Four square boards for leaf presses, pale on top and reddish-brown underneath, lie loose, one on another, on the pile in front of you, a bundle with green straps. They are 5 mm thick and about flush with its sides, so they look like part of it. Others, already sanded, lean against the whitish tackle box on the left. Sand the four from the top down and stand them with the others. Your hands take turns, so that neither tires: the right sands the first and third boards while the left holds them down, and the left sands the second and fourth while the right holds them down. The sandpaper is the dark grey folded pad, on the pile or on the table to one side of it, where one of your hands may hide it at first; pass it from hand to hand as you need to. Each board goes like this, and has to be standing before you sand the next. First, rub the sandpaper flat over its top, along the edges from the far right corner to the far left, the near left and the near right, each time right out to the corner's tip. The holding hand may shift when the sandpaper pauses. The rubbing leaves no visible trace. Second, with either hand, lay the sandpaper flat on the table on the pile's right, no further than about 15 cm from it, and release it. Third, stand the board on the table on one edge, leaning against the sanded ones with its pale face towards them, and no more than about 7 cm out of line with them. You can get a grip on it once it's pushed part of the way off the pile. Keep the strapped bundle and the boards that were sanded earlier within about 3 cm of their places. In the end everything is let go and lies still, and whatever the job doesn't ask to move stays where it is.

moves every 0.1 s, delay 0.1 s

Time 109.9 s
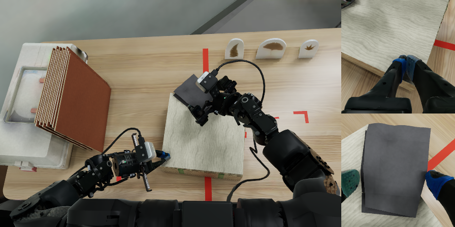C567 R496709350442566548567504574084e550655279 L478707302584549525528501404000e417643256

R477503502 L496508495499501504500
R476503500 L496508495499501504500
R473504504 L496508495498501504500
R477503502 L496508495498501504500
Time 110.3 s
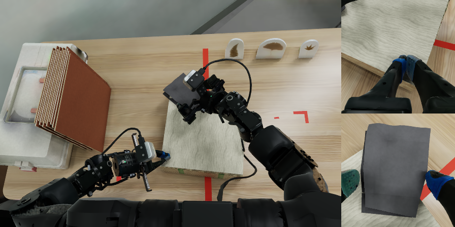C567 R485709353443566549567504574084e542654283 L478707302584549525528501404000e417642257

R476503500 L496508495499500504500
R474504504 L495508495499500504500
R477502502 L496508495498501504500
R491504499503499495490 L496508495498501504500
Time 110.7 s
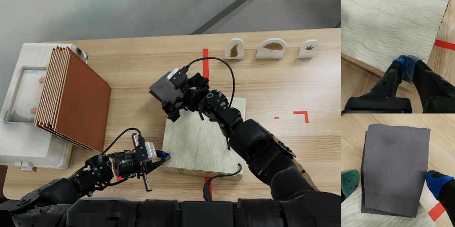C567 R473708353442566548566505575084e534652285 L478707302584549525528502404000e417642258

R505506501508501491490 L496508495498501504500
R502503486505499494490 L496508495498501504500e498496505
R498503470501496498490 L496508495498501504500e498496506
R497504463499495500490e525513484 L496508495499501504500
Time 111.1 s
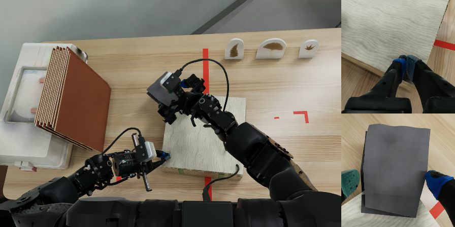C567 R475709350446566553566494575084e535654283 L478707302584549525528501404000e416642258

R496503462499495500490e522510486 L496508495499500504500
R497504462499495499490 L496508495499500504500
R496504462499496500490 L495508495499500504500
R497504462499495499490 L496508495499501503500
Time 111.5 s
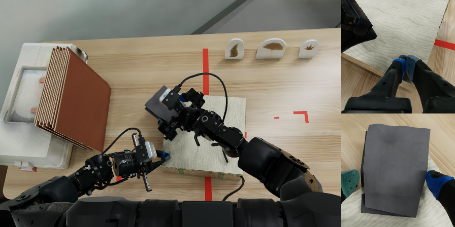C567 R473709338443565550562494578084e543658277 L478707302583549525528502404000e416641259

R498504462498495499490 L496508495498501503500
R499504475498497499490 L496508495498501503500
R500504488 L495508495498501504500
R501503496 L483500497499500504500
